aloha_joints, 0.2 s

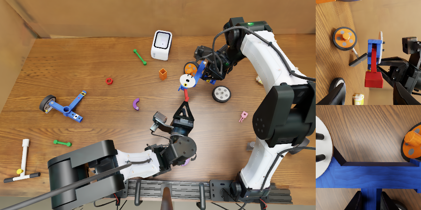R joints 5 120 106 -74 -25 -58, 415 -144 152, 3 41 -91, 91 -40 -15, 20. L joints -68 102 34 52 -58 -95, 271 -53 164, 97 -17 -15, 12 -16 98, 46. Camera 42 6 748, 38 5 -92, 2 -100 -5
[-1.193, 1.777, 0.592, 0.906, -1.014, -1.665, 0.46, 0.086, 2.096, 1.855, -1.286, -0.432, -1.016, 0.20]

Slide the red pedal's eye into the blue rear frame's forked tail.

[-1.202, 1.743, 0.571, 0.906, -1.039, -1.676, 0.46, 0.086, 2.096, 1.855, -1.286, -0.432, -1.016, 0.00]
